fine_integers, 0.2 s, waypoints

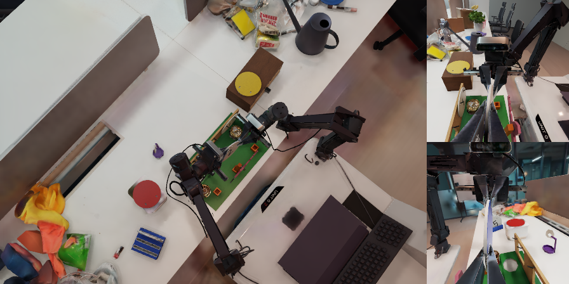R 280 -43 241, 14 99 10, 99 -13 -11, 4. L 293 17 294, -15 -95 -26, -99 13 11, 4. Camera 152 249 1498, 16 -18 -97, -76 -65 0
27982,-4312,24129,-12677,-9845,-12767,382,29345,1744,29361,13416,-13962,8896,385

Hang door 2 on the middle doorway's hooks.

27983,-4318,24039,-12668,-9858,-12753,2548,29543,1916,29309,13486,-13913,8908,0
